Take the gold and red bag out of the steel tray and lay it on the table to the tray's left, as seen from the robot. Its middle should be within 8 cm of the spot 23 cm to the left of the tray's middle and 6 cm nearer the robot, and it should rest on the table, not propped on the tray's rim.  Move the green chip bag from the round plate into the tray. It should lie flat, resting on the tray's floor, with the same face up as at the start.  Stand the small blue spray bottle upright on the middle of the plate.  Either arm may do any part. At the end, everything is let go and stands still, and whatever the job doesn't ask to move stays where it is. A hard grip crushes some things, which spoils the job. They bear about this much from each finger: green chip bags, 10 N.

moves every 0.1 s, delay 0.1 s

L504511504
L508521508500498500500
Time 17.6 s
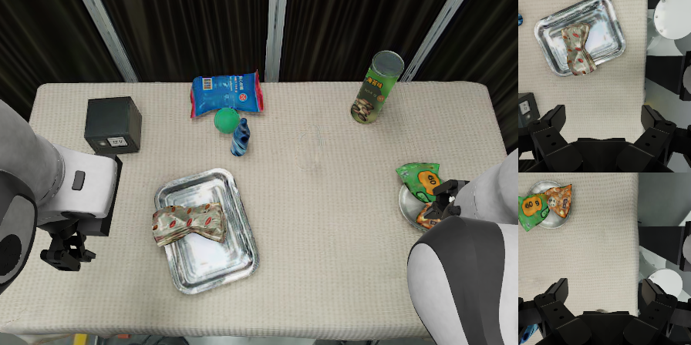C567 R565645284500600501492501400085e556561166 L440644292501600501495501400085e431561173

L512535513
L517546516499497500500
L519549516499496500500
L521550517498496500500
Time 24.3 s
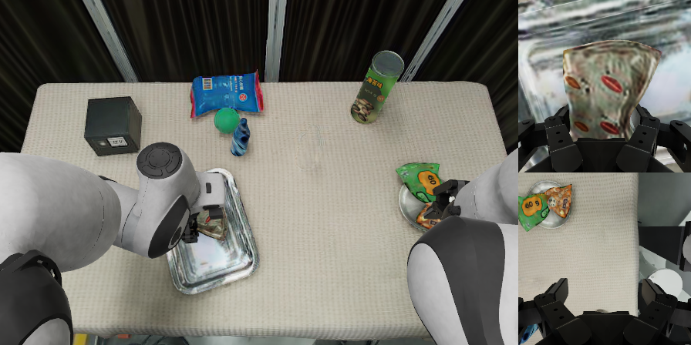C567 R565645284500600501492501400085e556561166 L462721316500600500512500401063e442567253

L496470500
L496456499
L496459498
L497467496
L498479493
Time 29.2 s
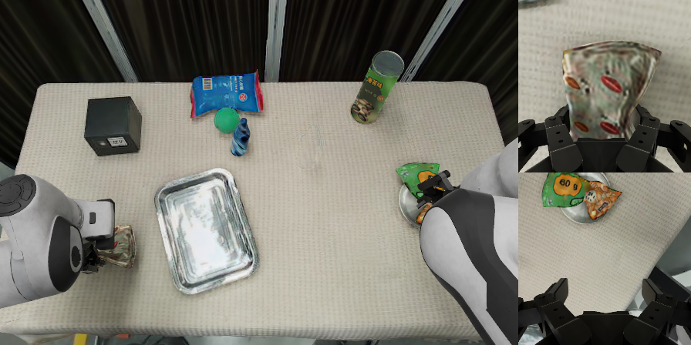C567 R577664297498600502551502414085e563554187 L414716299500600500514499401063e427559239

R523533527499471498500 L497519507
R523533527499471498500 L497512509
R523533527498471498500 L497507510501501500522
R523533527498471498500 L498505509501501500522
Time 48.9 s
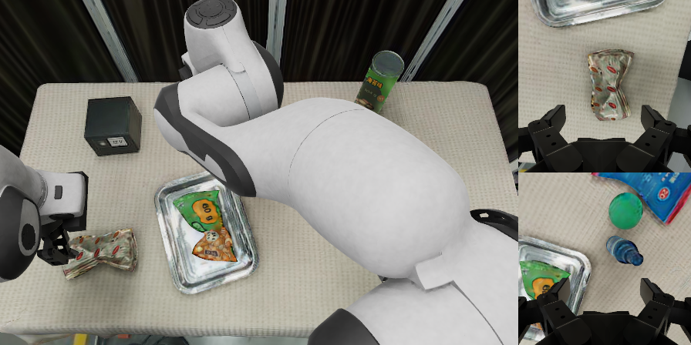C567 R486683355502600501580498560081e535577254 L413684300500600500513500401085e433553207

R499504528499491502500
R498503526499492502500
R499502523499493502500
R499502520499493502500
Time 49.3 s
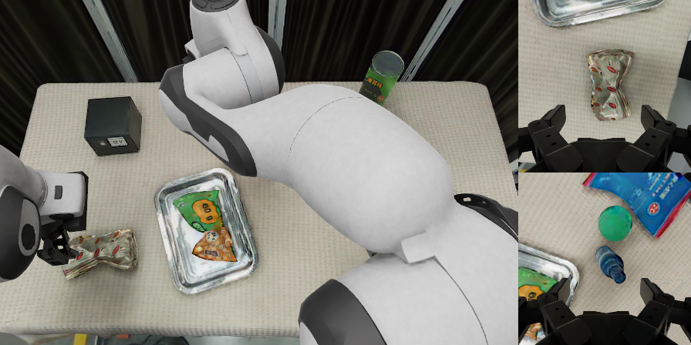C567 R487685363502600501577498564081e535583259 L413684300500600500513500401085e433553207

R498502517499494503500
R498502515499494503500
R498502514499494503500
R498501514499494502500
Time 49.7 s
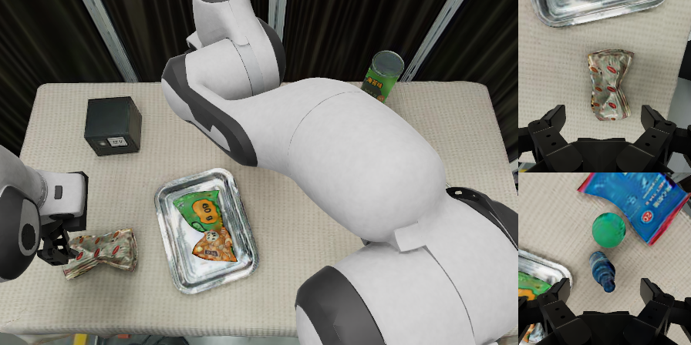C567 R488685367502600501575498566081e534586262 L413684300500600500513500401085e433553207

R498501513499494502500
R498501510499495503500
R497501507499496503500
R497501505499496503500
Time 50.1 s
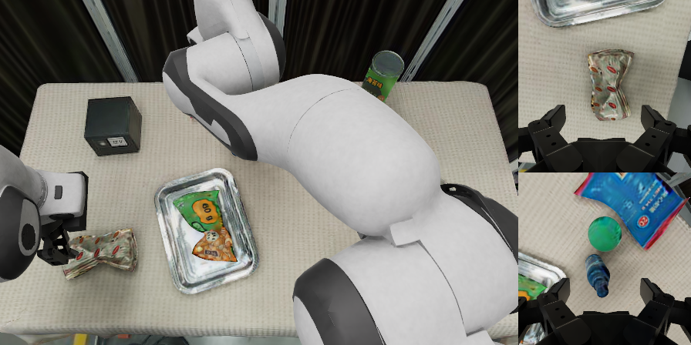C567 R488685370503600501574498567081e534589264 L413684300500600500513500401085e433553207

R497500503499496503500
R497500502499496503500
R497500502499497503500
R497500502499497503500
R497500502499497503500
R497500502499497503500
R497500502499497503500
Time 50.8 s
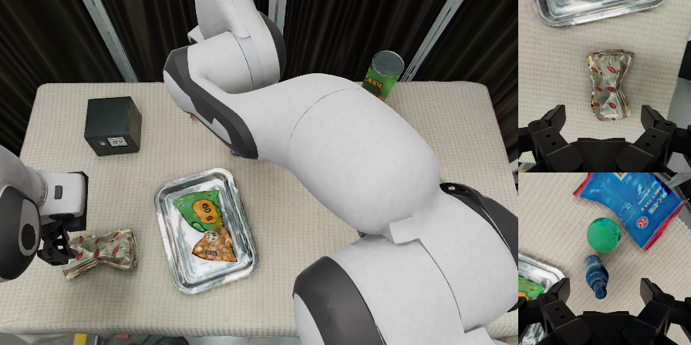C567 R488685370502600501574498567081e534589264 L413684300500600500513500401085e433553207

R497500502499497502500
R498500501
hold
R498500500
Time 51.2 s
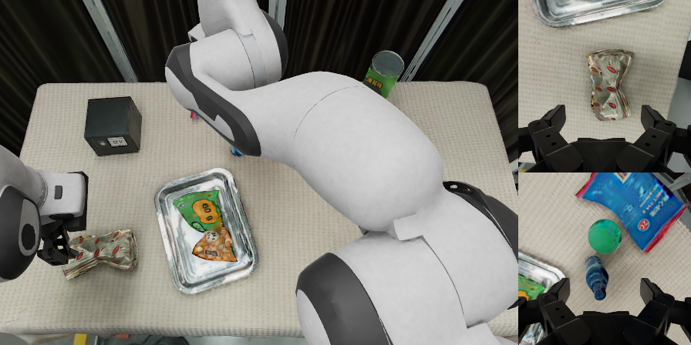C567 R488685371501600500572499569081e535590265 L413684300500600500513500401085e433553207

R498500499
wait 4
R503509489
R507518479
R507532479
R507542481
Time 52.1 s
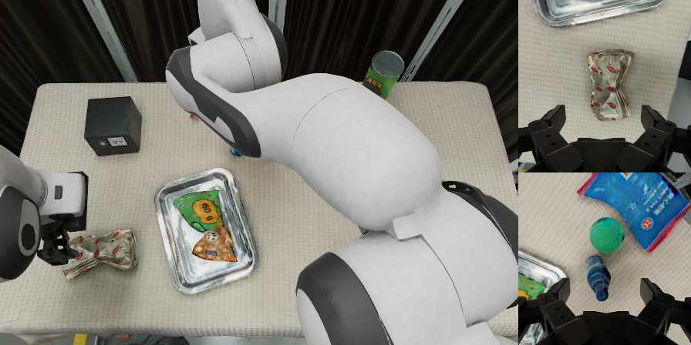C567 R488688369501600499572500570081e535590265 L413684300500600500513500401085e433553207

R506533486
R504531491
R503530495
R502525497
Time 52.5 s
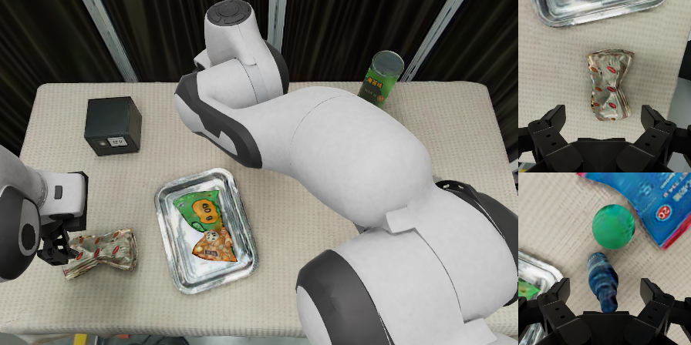C567 R489699366501600498572501570081e535591266 L413684300500600500513500401085e433553207

R502522498
R502514498
R503507499
R503502499502500500460
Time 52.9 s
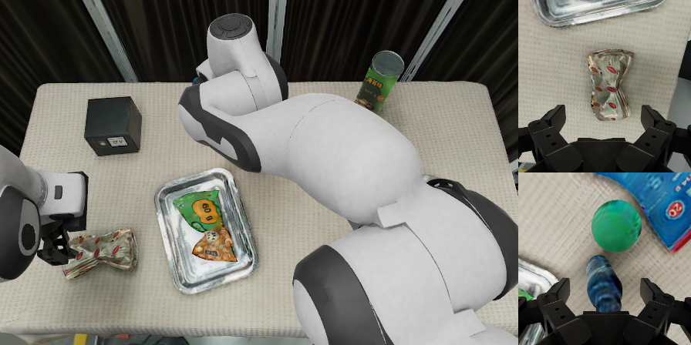C567 R489705365501600497572501570081e535593267 L413684300500600500513500401085e433553207

R503500499502500500460
R503499499502500500460
R502499499502500500460
R502499499502500500460
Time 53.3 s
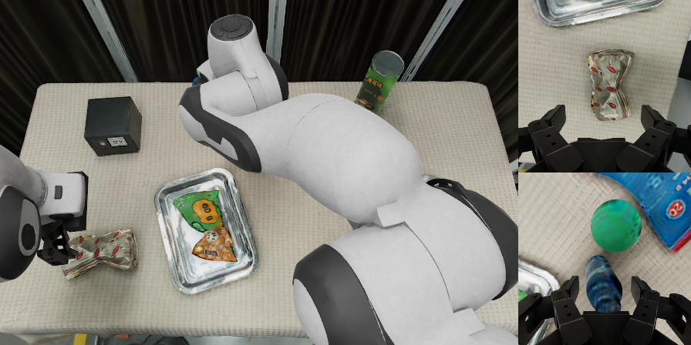C567 R489705365500600497572501570057e535594267 L413684300500600500513500401085e433553207

R502499499502500500460
R502499499502500500460
R503500499502500500460
R503500499502500500460
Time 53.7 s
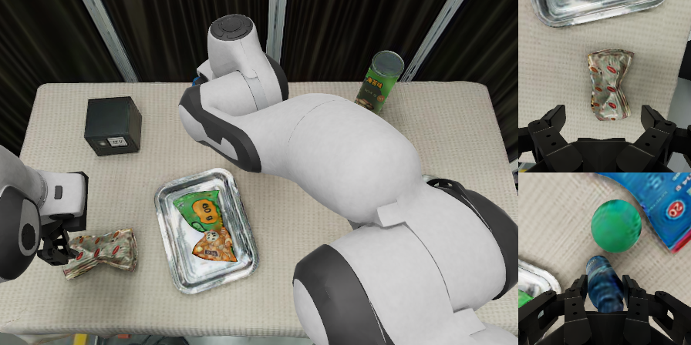C567 R489705365500600498572501570040e535594267 L413684300500600500513500401085e433553207

R503500498502500500460
R503500497
R503500497
R503500497
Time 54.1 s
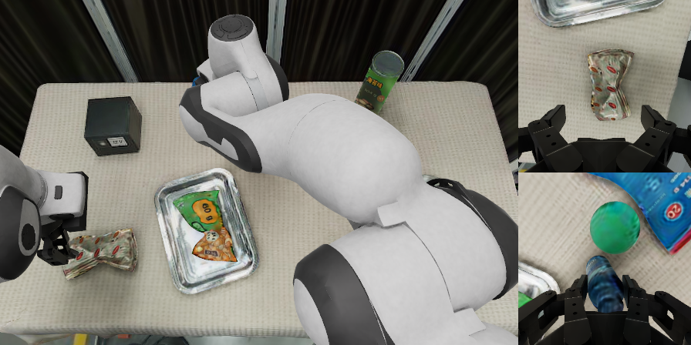C567 R489705366500600498572501570040e535593267 L413684300500600500513500401085e433553207

R503500497
R503485497
R503470497
R515464492
R528461486
R540463480
R549474474
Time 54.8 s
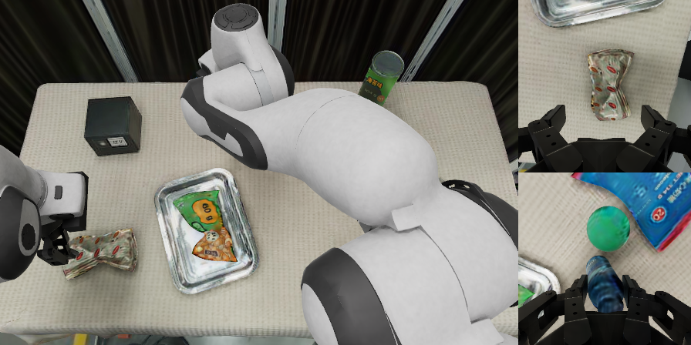C567 R492698367499600501572500570040e537589265 L413684300500600500513500401085e433553207

R552483471
R552490469
R538493474
R537494474
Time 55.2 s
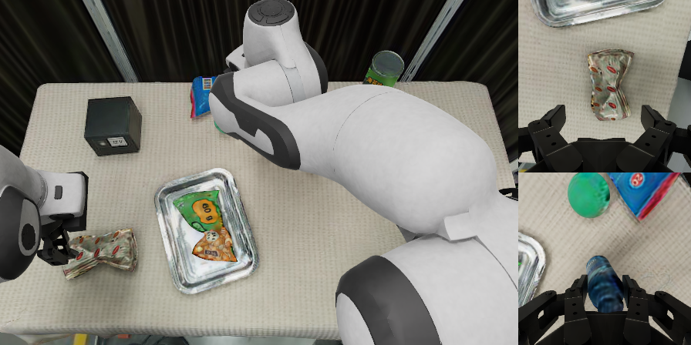C567 R507694363501600499572500570040e543581261 L413684300500600500513500401085e433553207

R537493475
R542493474
R535492478
R537492477
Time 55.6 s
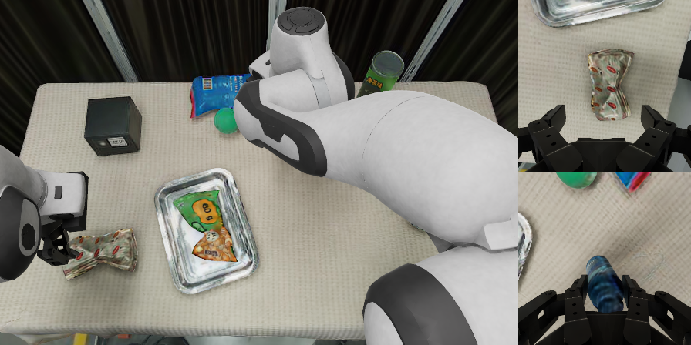C567 R518694358501600499571500570040e547577257 L413684300500600500513500401085e433553207

R538492477
R542492475
R534493478
R536492478
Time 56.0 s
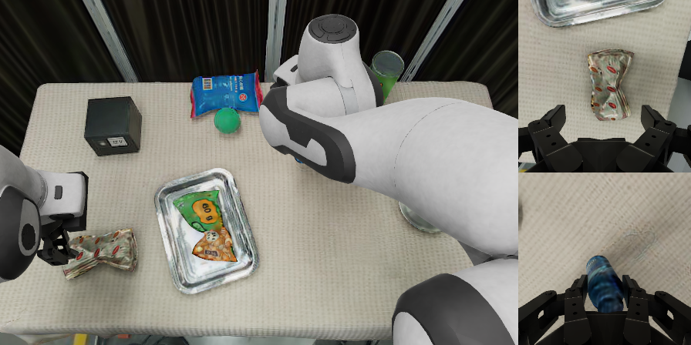C567 R529694354502600499571500570040e552573254 L413684300500600500513500401085e433553207

R538492478
R542492476
R535493479
R537493479
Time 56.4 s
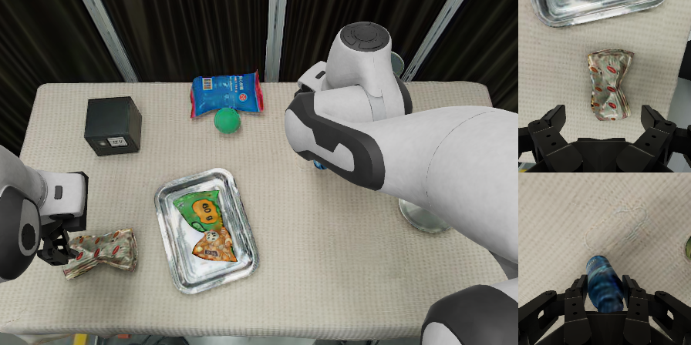C567 R541693350502600498571500571040e555570250 L413684300500600500513500401085e433553207

R538493478
R542493477
R534493480501502502490
R536492480501502502490
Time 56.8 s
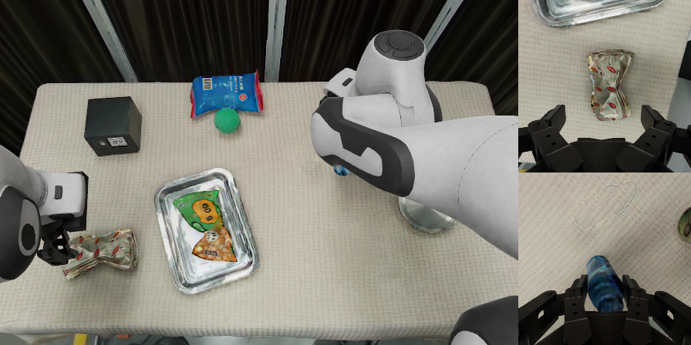C567 R552693346502600498571500571040e559567247 L413684300500600500513500401085e433553207

R537492479502502502490
R541493478502502502490
R534493480
R535493480
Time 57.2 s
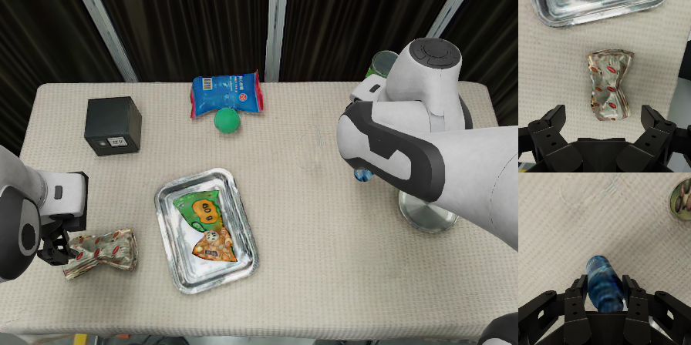C567 R565693342502600498571500570040e562565244 L413684300500600500513500401085e433553207

R536493480
R540493479
R533493481
R535493481
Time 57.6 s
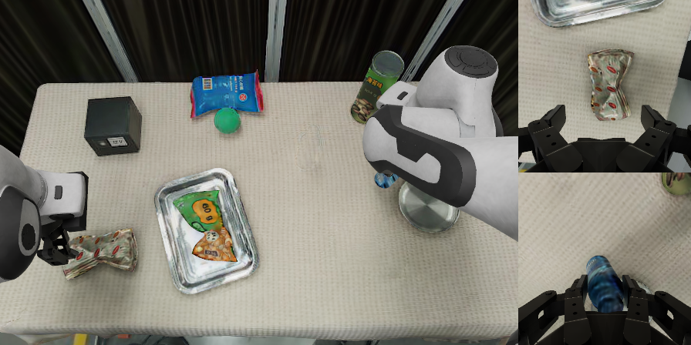C567 R575692338502600498571500570040e564564241 L413684300500600500513500401085e433553207

R536493480
R540494479
R533494482
R534497482
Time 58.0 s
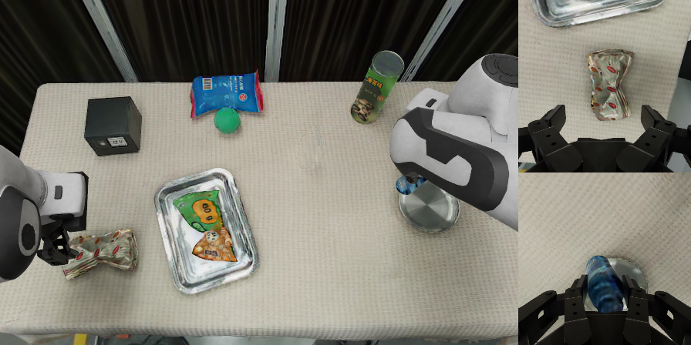C567 R586692334501600498571500570040e567563239 L413684300500600500513500401085e433553207

R535500481
R536502481
R530501483
R520508487
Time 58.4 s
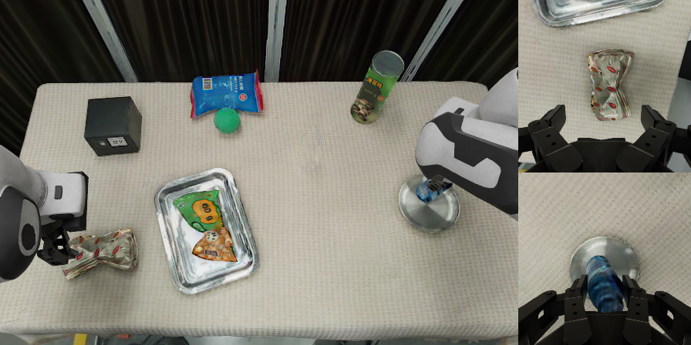C567 R598693330501600498571500570040e569563238 L413684300500600500513500401085e433553207

R509514492
R503519495
R501521497
R502519497
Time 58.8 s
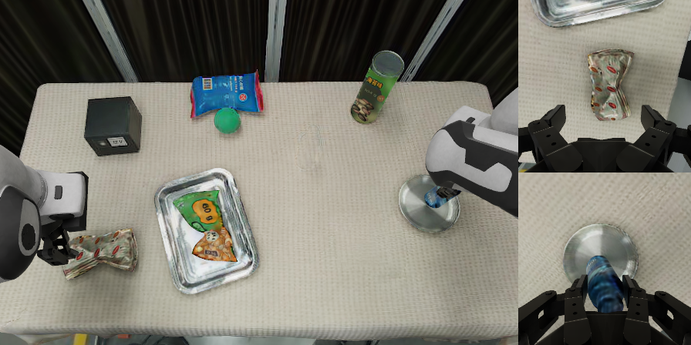C567 R601696328501600498571500570040e571564239 L413684300500600500513500401085e433553207

R503515498
R503512498
R504510498
R504510498
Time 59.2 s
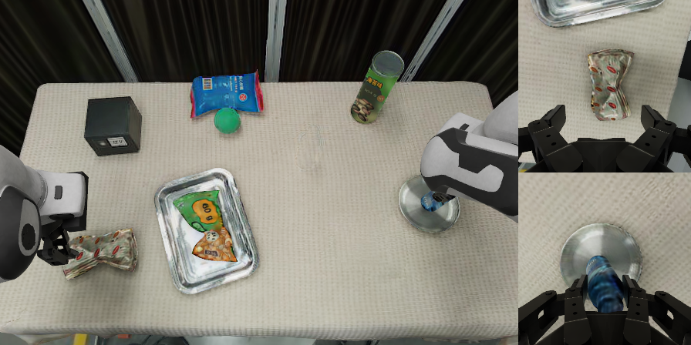C567 R601701328501600498571501571040e572565242 L413684300500600500513500401085e433553207

R504510498
R504508498
R503505498
R503502498
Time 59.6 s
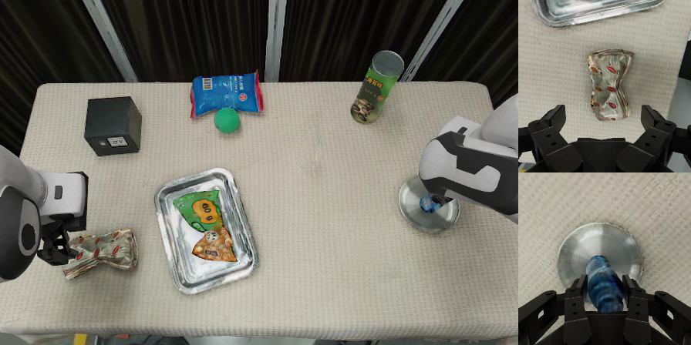C567 R602704327501600498571501571040e573566243 L413684300500600500513500401085e433553207

R503500498
R503500499
R503500498
R502500498
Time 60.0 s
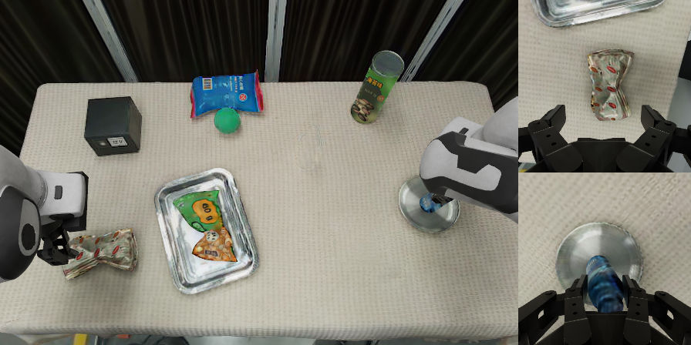C567 R602704328500600499572500570040e573566243 L413684300500600500513500401085e433553207

R500500498
hold
R500500498
hold
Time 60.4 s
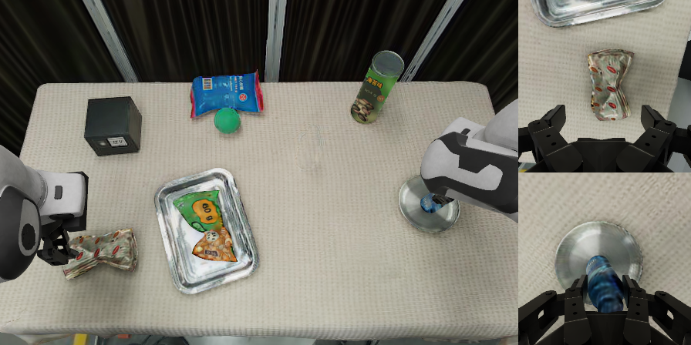C567 R603704327500600500572500569040e573566243 L413684300500600500513500401085e433553207

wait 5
R499498499
R498498500
R498498500
R498498500
R498498500
R498498500
R498498500
R499498500
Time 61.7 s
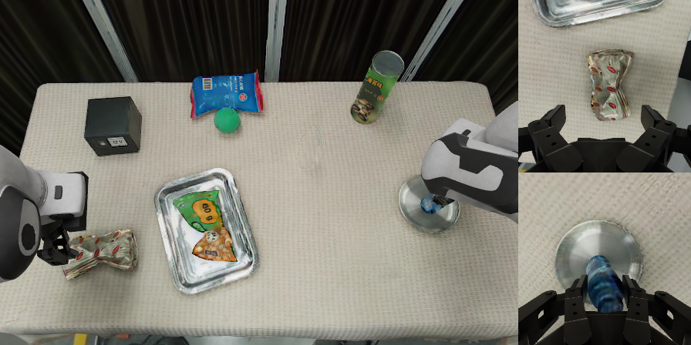C567 R603704327500600500572500569040e573566243 L413684300500600500513500401085e433553207

hold
hold
hold
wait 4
R499500499500500500540
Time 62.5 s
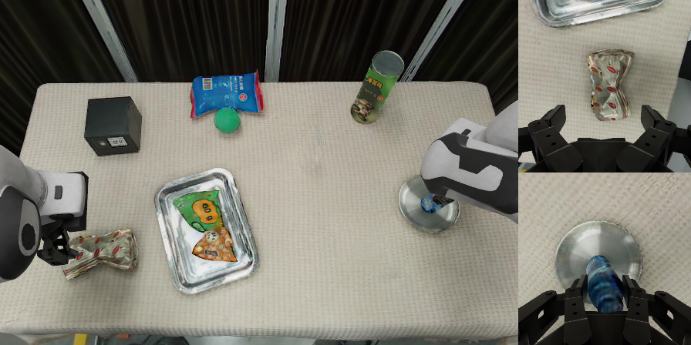C567 R603704327500600500572500569040e573566243 L413684300500600500513500401085e433553207

R499499500500500500540
R500499500500500500540
R500499500500500500534
R500488499499500500525
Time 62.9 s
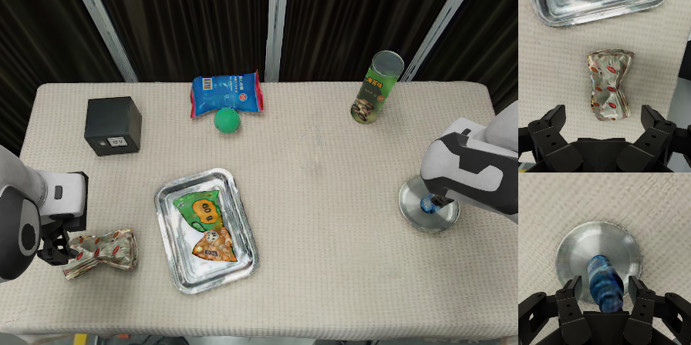C567 R603703327500600500572500569059e572566242 L413684300500600500513500401085e433553207

R500477499499500500517
R499458498499500500509
R499442497
R500432497
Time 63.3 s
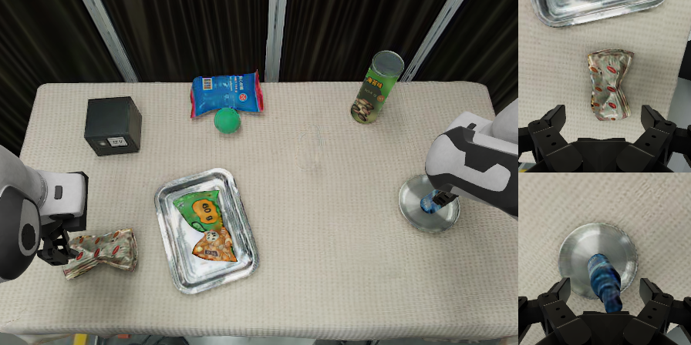C567 R603697328500600501572499569080e571563239 L413684300500600500513500401085e433553207

R500427497
R501448498
R502471499
R502492499
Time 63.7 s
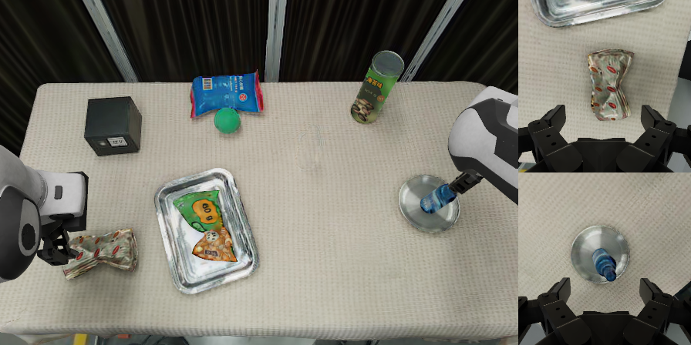C567 R602677327500600503572498569080e568558228 L413684300500600500513500401085e433553207

R503504499496500500500
R503507500496500500500
R503506501497500500500
R503506502497500500500
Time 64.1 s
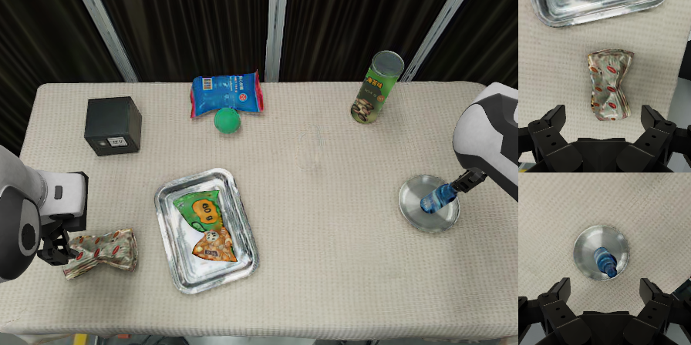C567 R602675327500600502572499570080e567557226 L413684300500600500513500401085e433553207

R503506502497500500500
R503506502497500500500
R503506502497500500500
R503506502497500500500
R504505502
R504503504
R504501504
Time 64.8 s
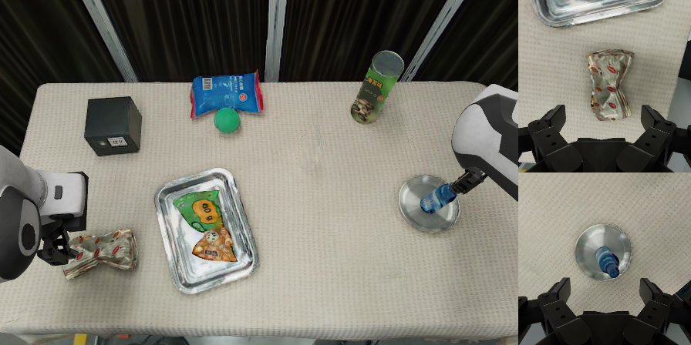C567 R601676326499600500572500570080e567558227 L413684300500600500513500401085e433553207

R504499503
R504499502
R503499502
R503499502
R503499502
R503499502
R503499502
R503499501
